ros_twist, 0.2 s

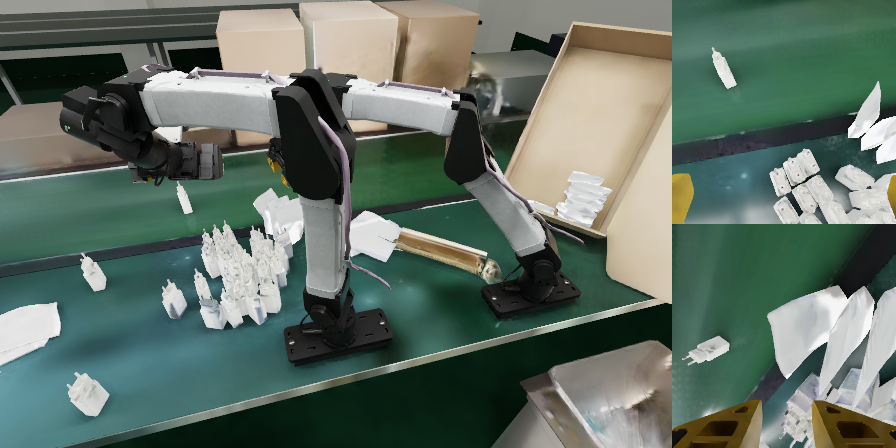R 320 259 192, 47 30 -83, -70 -45 -56, 23. L 265 442 263, 72 -14 -68, -18 -98 1, 94. Camera -361 305 613, 74 -19 -65, -24 -97 0

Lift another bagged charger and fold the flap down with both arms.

right_twist: {linear: {x: 0.002, y: 0.000, z: 0.002}, angular: {x: 0.00, y: 0.00, z: 0.00}}
right_gripper: {position: 0.022}
left_twist: {linear: {x: 0.000, y: 0.000, z: 0.000}, angular: {x: 0.00, y: 0.00, z: 0.00}}
left_gripper: {position: 0.094}
